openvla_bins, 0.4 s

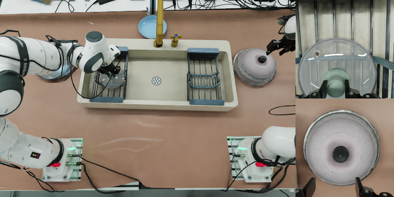R 677 -241 937, 0 31 95, 100 4 -2, 67. L -222 -144 1065, 2 31 95, 100 3 -3, 32. Camera 1035, -2 -32 -95

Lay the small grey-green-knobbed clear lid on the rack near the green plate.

128 128 128 128 128 128 191 128 128 128 128 128 128 1
